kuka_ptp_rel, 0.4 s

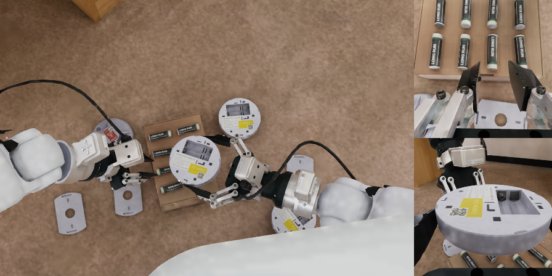R joints -41 47 -47 83 32 32 -5, 365 24 216, 49 85 -17, 87 -50 1, 97. L joints -3 -43 86 -80 -42 -2 23, 389 109 112, 4 -57 -82, -100 -8 0, 32. Camera 102 37 1192, 30 -5 -95, -16 -99 0

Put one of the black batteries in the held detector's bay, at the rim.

R: GRIP(56.3)
L: PTP_REL {A1 2.79, A2 -4.68, A3 -0.12, A4 4.75, A5 -0.53, A6 -1.00, A7 -1.31}
L: GRIP(31.3)
